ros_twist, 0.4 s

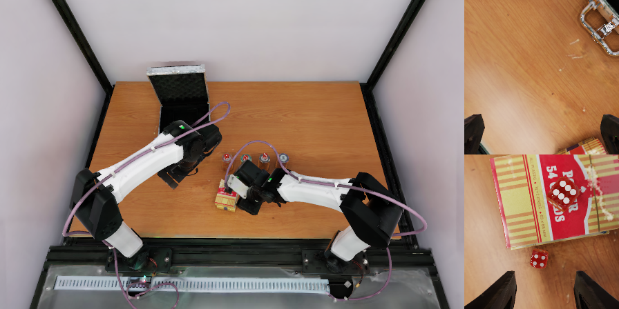R 185 -25 54, 16 35 -92, 92 -39 1, 42. L 244 177 166, 22 32 -92, 79 -61 -2, 88. Camera -172 -6 965, 51 2 -86, 1 -100 -2

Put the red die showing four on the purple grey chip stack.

right_twist: {linear: {x: -0.001, y: 0.000, z: 0.002}, angular: {x: 0.00, y: 0.00, z: 0.00}}
right_gripper: {position: 0.041}
left_twist: {linear: {x: -0.001, y: -0.001, z: 0.000}, angular: {x: 0.00, y: 0.00, z: 0.00}}
left_gripper: {position: 0.089}
